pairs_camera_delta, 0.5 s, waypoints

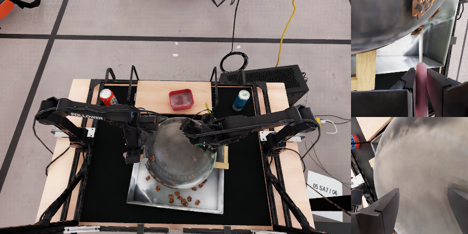R 59 80 861, -50 8 86, 73 57 37, 50. L -154 172 866, 9 85 52, 5 52 -85, 10. Camera 1026, -1 -41 -91

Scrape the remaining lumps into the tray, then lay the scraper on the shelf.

R: position x=+1 y=+1 z=+3 rotation rx=-0.2 ry=+0.8 rz=-0.5 grip=+1 | L: position x=+20 y=-33 z=+1 rotation rx=-9.1 ry=-12.4 rz=+4.5 grip=-10
